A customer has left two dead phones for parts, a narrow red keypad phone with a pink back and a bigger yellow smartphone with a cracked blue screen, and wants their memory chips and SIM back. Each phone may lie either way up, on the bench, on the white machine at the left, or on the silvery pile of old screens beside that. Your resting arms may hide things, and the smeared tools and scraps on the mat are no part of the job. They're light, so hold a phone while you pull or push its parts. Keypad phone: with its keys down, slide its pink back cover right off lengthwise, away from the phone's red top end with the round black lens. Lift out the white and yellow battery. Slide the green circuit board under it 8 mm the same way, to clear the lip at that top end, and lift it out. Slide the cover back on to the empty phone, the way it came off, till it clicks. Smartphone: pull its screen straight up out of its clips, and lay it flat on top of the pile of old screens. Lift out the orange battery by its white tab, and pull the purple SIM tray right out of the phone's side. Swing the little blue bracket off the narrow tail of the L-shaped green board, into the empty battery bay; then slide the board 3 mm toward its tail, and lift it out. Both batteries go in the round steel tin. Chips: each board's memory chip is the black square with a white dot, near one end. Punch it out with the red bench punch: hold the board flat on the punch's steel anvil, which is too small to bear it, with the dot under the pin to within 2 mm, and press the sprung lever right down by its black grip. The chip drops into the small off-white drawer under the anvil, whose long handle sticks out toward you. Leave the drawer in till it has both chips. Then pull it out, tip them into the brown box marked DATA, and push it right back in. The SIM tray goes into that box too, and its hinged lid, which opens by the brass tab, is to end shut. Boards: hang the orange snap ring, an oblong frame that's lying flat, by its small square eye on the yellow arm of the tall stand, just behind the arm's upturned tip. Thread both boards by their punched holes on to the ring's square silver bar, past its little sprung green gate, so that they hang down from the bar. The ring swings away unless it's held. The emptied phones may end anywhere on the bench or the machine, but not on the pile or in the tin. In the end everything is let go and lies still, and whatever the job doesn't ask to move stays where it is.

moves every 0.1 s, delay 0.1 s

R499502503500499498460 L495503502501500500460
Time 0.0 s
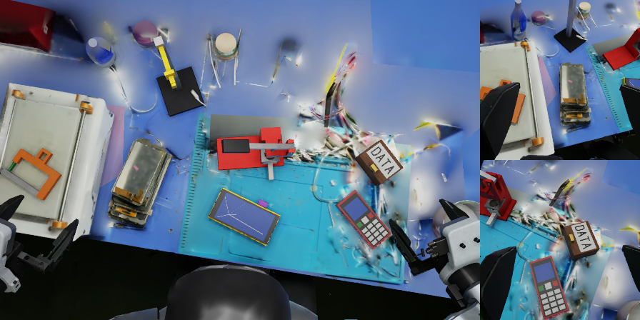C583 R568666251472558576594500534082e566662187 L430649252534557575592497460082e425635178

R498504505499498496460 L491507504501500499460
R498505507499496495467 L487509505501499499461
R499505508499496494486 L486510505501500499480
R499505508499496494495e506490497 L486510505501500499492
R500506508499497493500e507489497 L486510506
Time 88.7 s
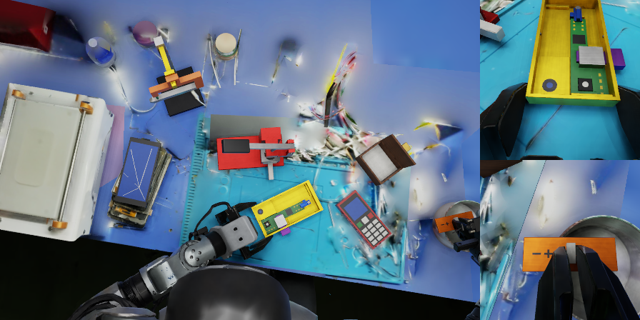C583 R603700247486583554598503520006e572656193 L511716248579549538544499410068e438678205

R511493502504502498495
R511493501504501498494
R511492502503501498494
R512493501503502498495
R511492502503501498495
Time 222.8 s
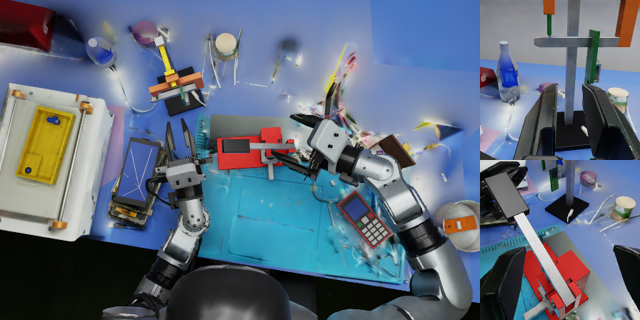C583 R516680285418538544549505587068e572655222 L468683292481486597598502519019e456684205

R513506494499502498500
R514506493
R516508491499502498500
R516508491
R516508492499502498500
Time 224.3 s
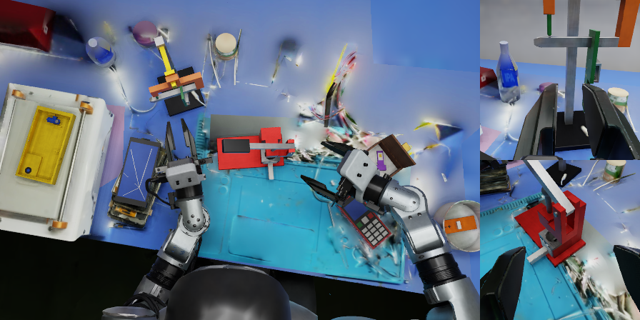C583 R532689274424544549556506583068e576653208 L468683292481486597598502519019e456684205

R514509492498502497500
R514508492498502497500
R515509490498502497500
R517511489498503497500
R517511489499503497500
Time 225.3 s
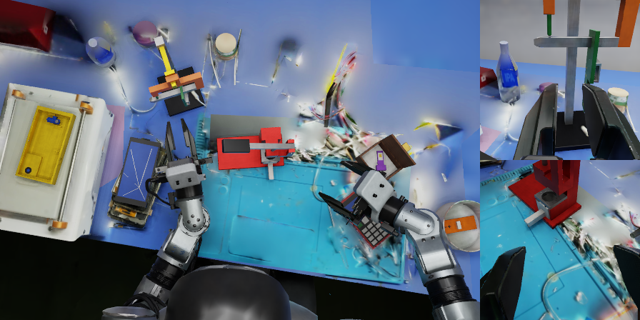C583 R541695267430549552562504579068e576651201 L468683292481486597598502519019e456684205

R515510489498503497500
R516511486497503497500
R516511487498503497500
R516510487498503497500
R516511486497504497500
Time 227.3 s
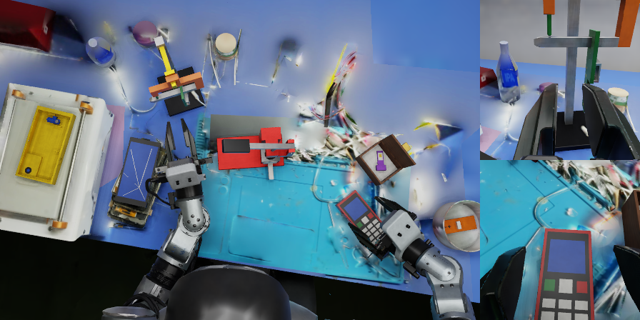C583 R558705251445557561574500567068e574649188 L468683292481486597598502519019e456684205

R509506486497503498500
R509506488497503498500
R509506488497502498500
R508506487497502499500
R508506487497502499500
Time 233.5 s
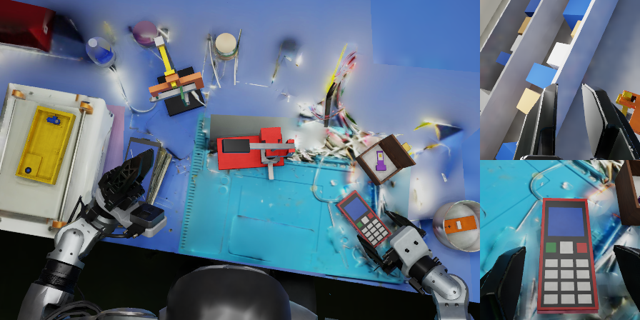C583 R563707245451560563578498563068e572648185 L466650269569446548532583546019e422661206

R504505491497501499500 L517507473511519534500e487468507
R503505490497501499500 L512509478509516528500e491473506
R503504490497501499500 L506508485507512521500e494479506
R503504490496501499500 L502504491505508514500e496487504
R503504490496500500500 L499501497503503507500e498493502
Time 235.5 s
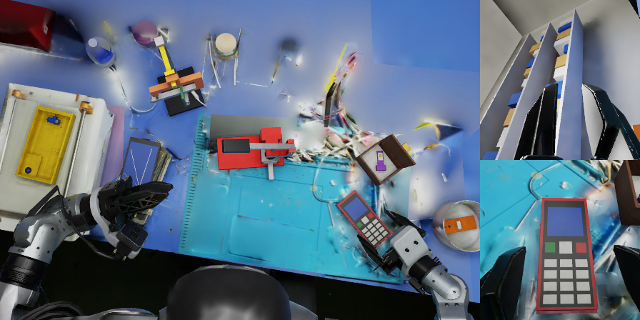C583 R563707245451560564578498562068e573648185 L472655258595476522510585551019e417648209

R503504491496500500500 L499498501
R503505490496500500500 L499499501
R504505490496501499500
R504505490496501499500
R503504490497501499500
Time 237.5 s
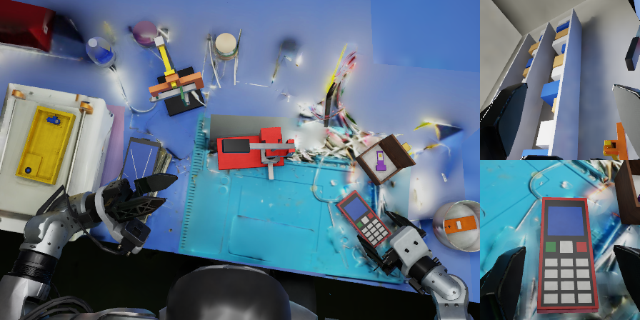C583 R563707246451559564578498562068e572648185 L472663259595476522510585552070e418654210

R504505491496501499500 L501511498
R503505490496501499500 L501511498
R503505490496501499500 L501509499
R503504490496501499500 L501506499
R503505490496501499500 L501504499
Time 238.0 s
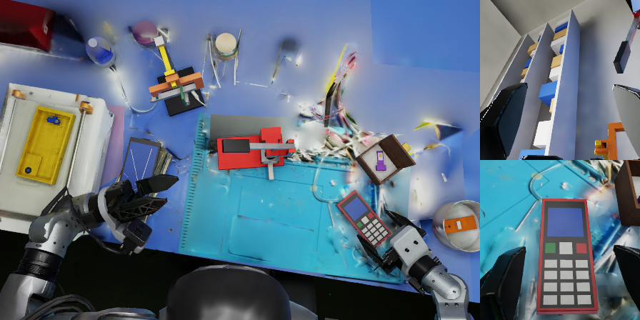C583 R563707246451560564578498562068e572648185 L472666259595476522509585552070e419656210

R503505490496501499500 L501502498
R504504491497501499500 L501502498
R504504491497500500500 L502502498
R503504491497500500500 L502502499
R504505491497501499500 L502502499
R503505490496501499500 L502502498
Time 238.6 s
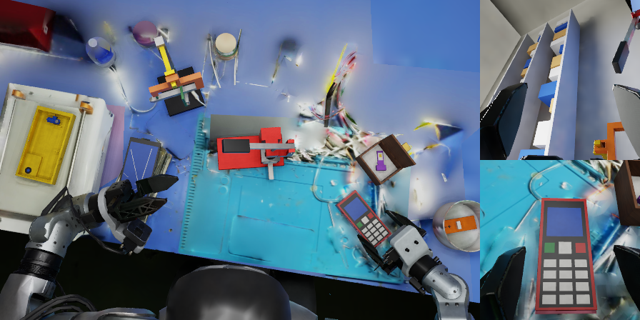C583 R564707246451560563578498563068e573648185 L472666259595476522509585553070e419656210

R503505490496501500500 L501502498
R502505490496501500500 L501502498
R503505490496501500500 L502502498
R503505490496501499500 L502502499
R503505490496501499500 L501502499
R503505490496501500500 L501502498
R503504490497501500500 L501502498
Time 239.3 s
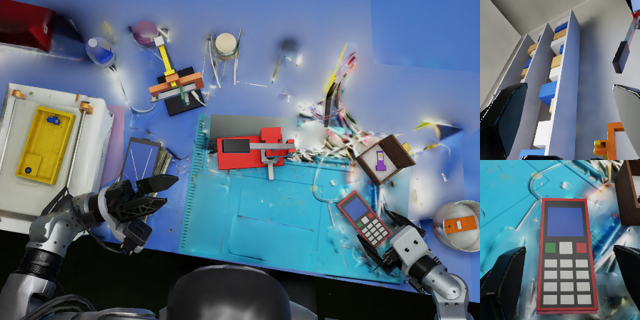C583 R563707246451560563578498562068e573648185 L472666259595476522509585552070e419657210

R503504490497501499500 L502502498
R503504490497501499500 L502502498
R503505490496501499500 L502502498
R503505491496500499500 L502502498
R503505491496500500500 L502502498
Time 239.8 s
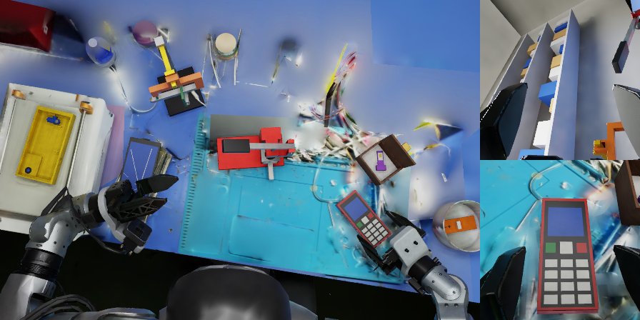C583 R563707245451560564578498562068e572648185 L472666259595476522509585552070e419657210

R504505490496500499500 L502502498
R504505490496501499500 L501501499
R503504490497501499500 L501501499
R503504490497501500500
R503504490497501499500
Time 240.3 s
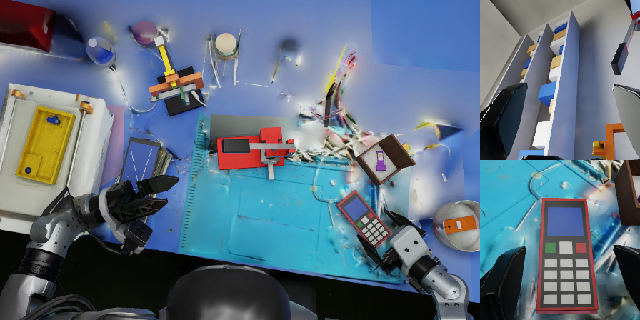C583 R563707246451560564578498562068e573648185 L472667259595476522509585552070e419657210

R503504490496500499500
R503505490496500499500
R503505491496500500500
R503505491497501500500
R504505490496501500500
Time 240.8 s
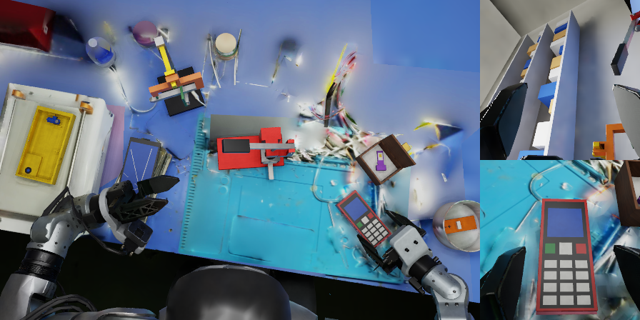C583 R563707246451560563578498563068e573648185 L472667259595476522509585552070e419657210

R503505490496501499500
R503505490496501499500
R503504490496501499500
R503504490497501499500
R504505490496501499500
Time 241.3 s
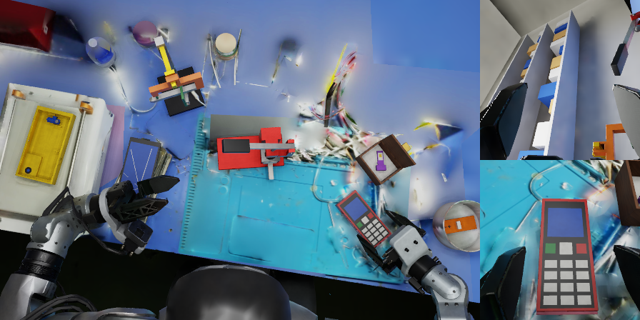C583 R563707245451560563578498562068e573648185 L472667259595476522510585552070e419657210

R504505491497501500500
R504505491497501500500
R504504490497501499500
R503504490496500499500
R502504490496500500500
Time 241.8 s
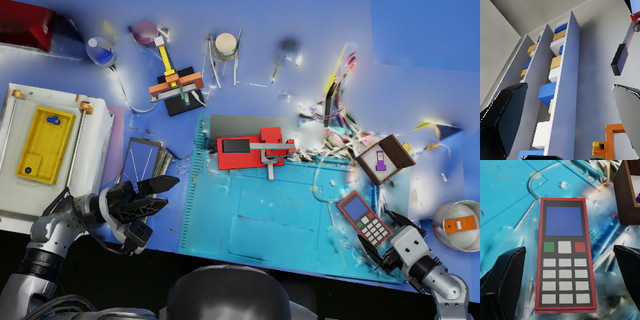C583 R564707245451560564578498562068e572648185 L472667259595476522510585552070e419657210

R503504491496500500500
R503505491497501500500
R504505491497501499500
R503504491497501499500
R503504490496501499500
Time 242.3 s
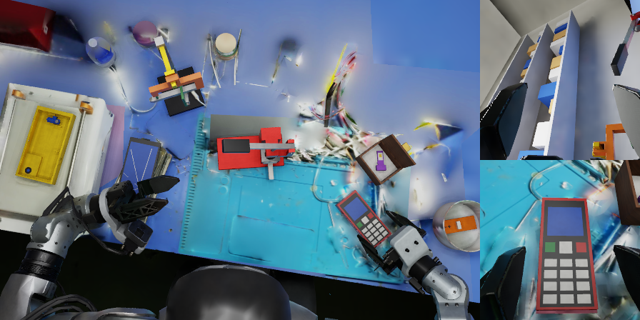C583 R564707246451559564578498562068e572648185 L472667259595476522510585552070e419657210

R503504490496501499500
R503505491496501499500
R504505491497501499500
R504504491497501499500
R503504491497500499500
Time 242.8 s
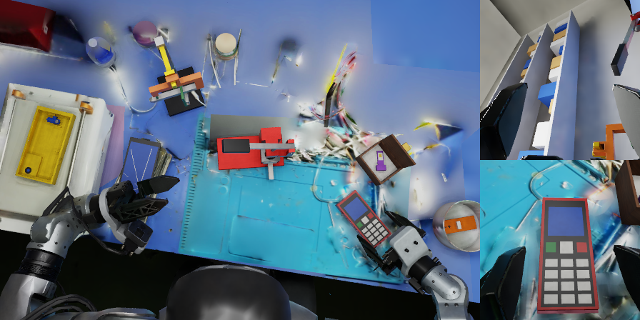C583 R563707245451560564578498562068e572648185 L472667259595476522510585552070e419657210

R503504491496500499500
R503504491496500499500
R503505491496501500500
R503505491497501500500
R503504491497501500500
R504505490497501499500
R503504490497501500500
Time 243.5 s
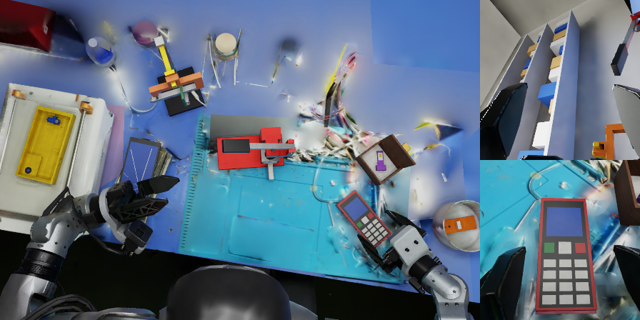C583 R564707246451560564578498562068e573648185 L472667259595476522510585552070e419657210

R503504490496501500500
R503505490496501499500
R503505490496501499500
R503504490496501500500
R503505490496501499500
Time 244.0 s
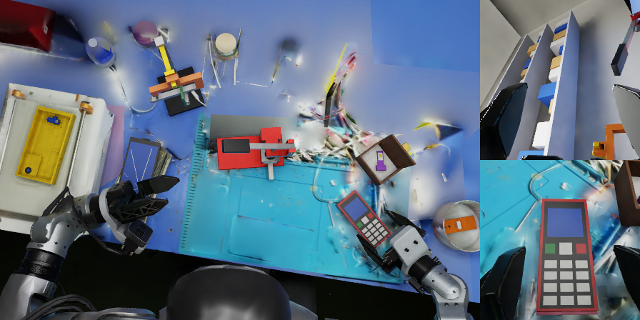C583 R563707246451559564578498562068e573648185 L472667259595476522510585552070e419657210

R504505490496501499500
R504505490496500499500
R504505490496500499500
R504505490496500499500
R503504490497501500500
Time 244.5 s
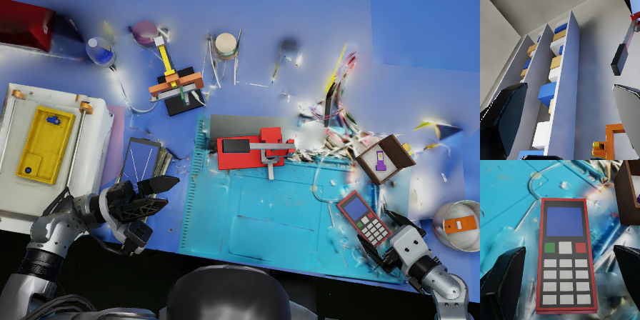C583 R564707246451560564578498562068e572648185 L472667259595476522510585552070e419657210

R503504490497501500500
R503507491497501499500
R503511490496501499500
R503513490496501499500
R503514488495501499500
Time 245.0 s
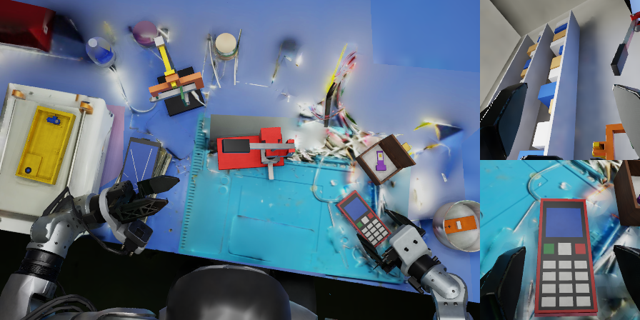C583 R563708246451559564579498562068e572649185 L472667259595476522510585552070e419657210

R502513488496501499500
R502512488496501500500
R502512489496501500500
R503511489496501499500
R502511489496500499500
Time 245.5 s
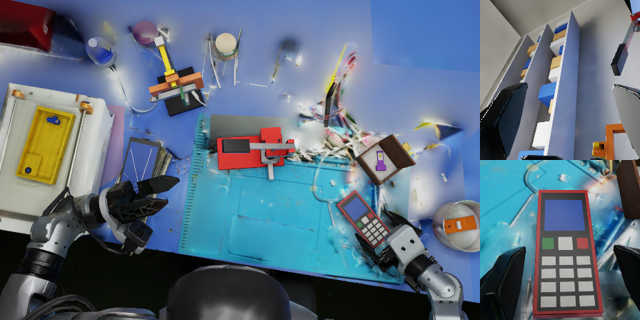C583 R563711246452560564579498561068e571652185 L472667259595476522510585552070e419657210

R502509488496500499500
R502509489496501500500
R502509488496501500500
R502510489496501500500
R502510488496500499500
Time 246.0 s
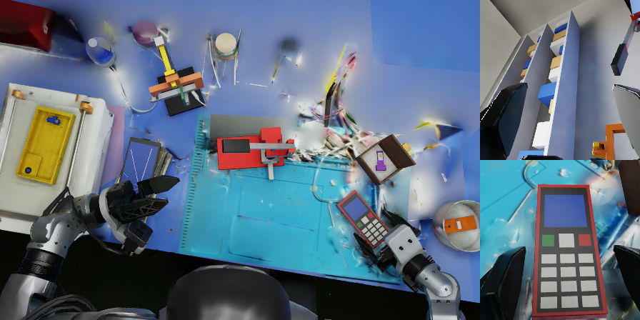C583 R563713246452560565580498561068e571653186 L472667259595476522510585552070e419657210

R502510488496500499500
R502510488496500499500
R503510489496500500500
R502510489496500500500
R502509488496500500500
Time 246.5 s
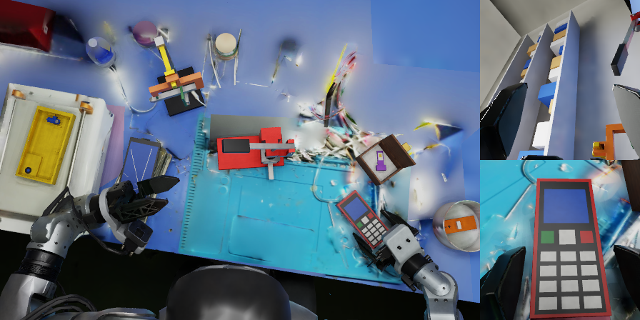C583 R563715246452560564579498561068e570655187 L472667259595476522510585552070e419657210

R502507487496500499500
R502506488496500499500
R502505489496500499500
R502505488496500500500
R502505488496500500500
R502505488496501500500
R502505489496501500500
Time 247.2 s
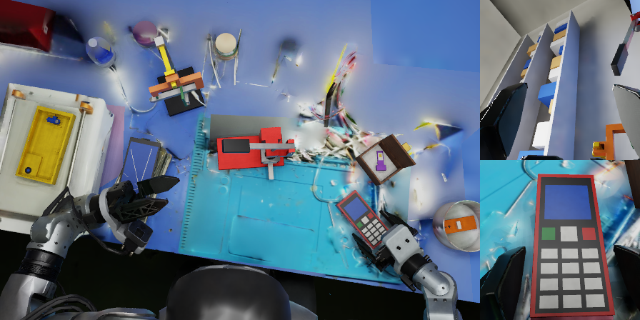C583 R563715246452560564579498561068e570655187 L472667259595476522510585552070e419657210

R502505489496501500500
R502505489496501500500
R502505489496501500500
R502505489496501500500
R502505489496501499500
R502505489496500499500
R502503492
R502503493
R502503493
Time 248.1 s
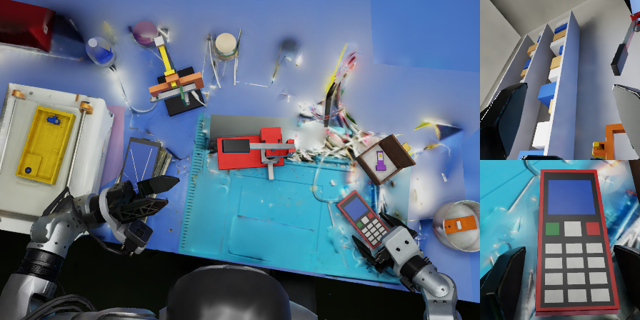C583 R563716245452561563579499561068e570655186 L472667259595476522510585552070e419657210

R502503493
R502503493
R502503493
R502503493
R502503495
R501502496
R501502497
R501502497
R501502497499501500467
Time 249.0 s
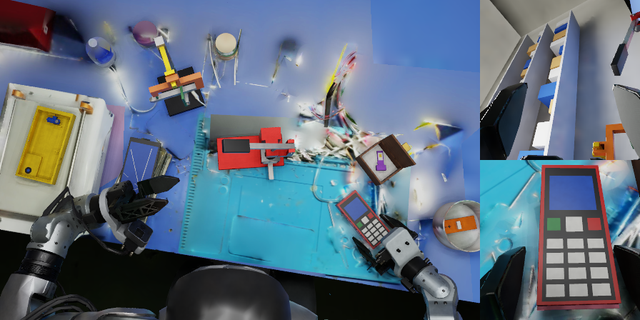C583 R564716244452562562579499561068e570655186 L472667259595476522510585552070e419657210

R501502497499501500467
R501502497499500500478
R501502497499500500485
R501502496499500500485
R500502497499501500485
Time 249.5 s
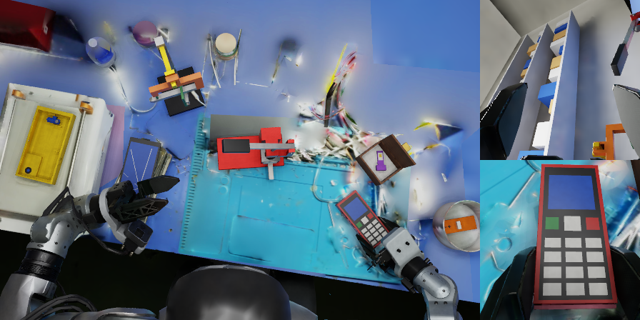C583 R564716244452562563579499561050e570654186 L472667259595476522510585552070e419657210

R500502497
R500502497
R500502497
R500502497
R500502497
R500502497
R500502497
R500502497
R500502497
R500502497
R500502497
R500501497
R497490498498499501490
R495478499496498502490
R482469505492494505490
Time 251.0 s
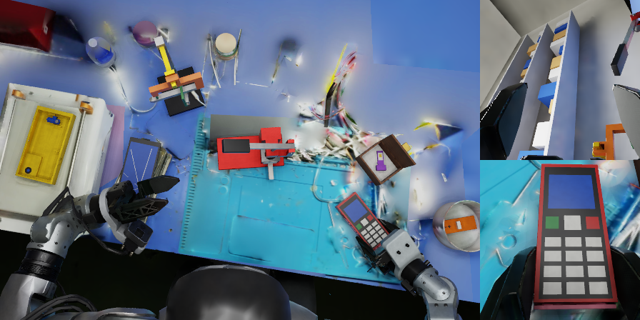C583 R564715242452564560579501561050e571652186 L472667259595476522510585552070e419657210

R468464514492491508490
R458465517489489510490
R457467514487489511490
R457468513486489511490
R457467512486489511490
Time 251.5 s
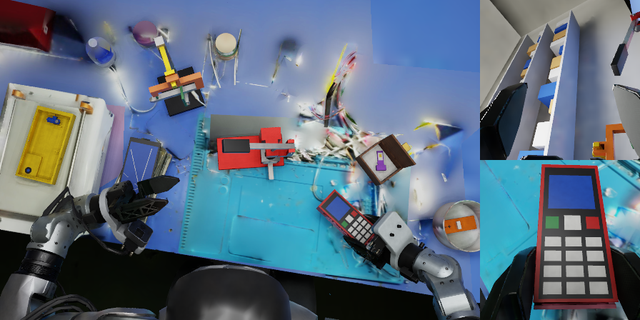C583 R550702245437568538567524570050e577640193 L472667259595476522510585552070e419657210

R457467510486489511490
R457468508485488511490e503499530
R457469506484488511490e501506531
R458471504482488511490
R459472501481488510490
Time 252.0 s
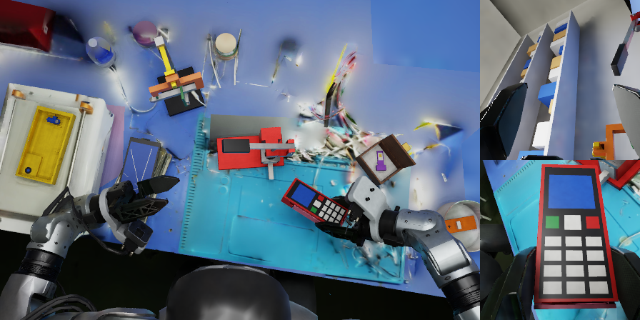C583 R532689251423563512549546574050e579639208 L472667259595476522510585552070e419657210

R460473500480488510490
R463473500480489509490
R463473501480489509490
R464472502481489509490
R463470504482488509490
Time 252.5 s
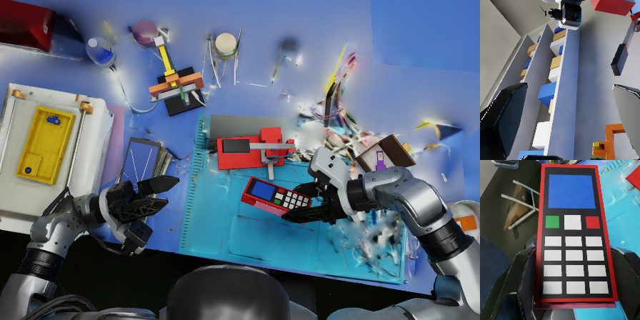C583 R514678253415550482527571565050e573645226 L472667259595476522510585552070e419657210

R463469506482488509490
R462468507483489509490
R474477506489493506490
R485486505495497504490
R492490504
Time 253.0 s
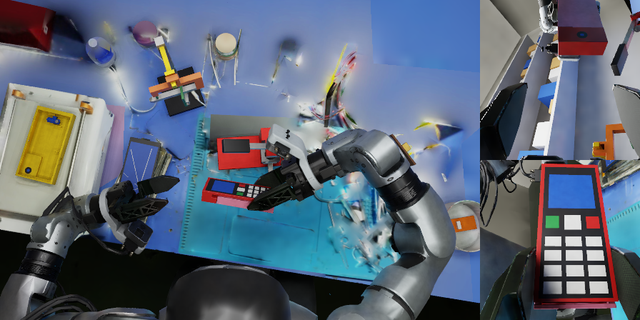C583 R501670255415536461513585550050e563647241 L472667259595476522510585552070e419657210

R491489504502499503490
R491489504503499503490
R491488504503499503490
R491488505503499503490e498489505
R492487505503499504490e499488505
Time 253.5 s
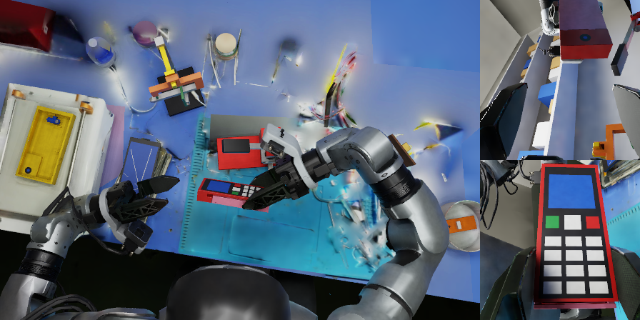C583 R499671255416536460513586549050e561647243 L472667259595476522510585552070e419657210

R492488505503500504490
R491489504503500504490
R491488505503500504490
R491487505503499504490
R491487505504499504490
